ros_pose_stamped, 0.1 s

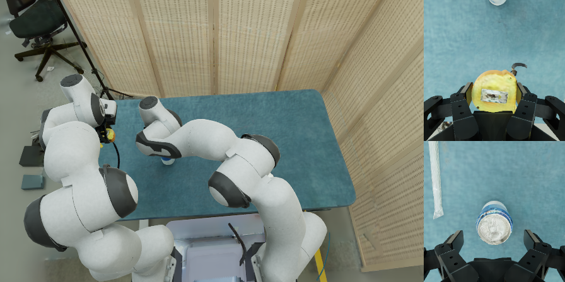R 481 220 140, 0 0 -100, -99 -11 0, 85. L 476 437 267, 0 1 -100, -100 -6 0, 57. Camera -110 2 1204, 50 -1 -87, -2 -100 -1
right_pose: {position: {x: 0.4805, y: 0.2197, z: 0.1403}, orientation: {x: 0.744, y: -0.668, z: 0.001, w: 0.002}}
right_gripper: {position: 0.0850}
left_pose: {position: {x: 0.4755, y: 0.4367, z: 0.2675}, orientation: {x: -0.727, y: 0.686, z: 0.002, w: 0.003}}
left_gripper: {position: 0.0569}

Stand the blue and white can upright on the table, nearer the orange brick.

right_pose: {position: {x: 0.4785, y: 0.2201, z: 0.1174}, orientation: {x: 0.744, y: -0.668, z: 0.001, w: 0.002}}
left_gripper: {position: 0.0169}
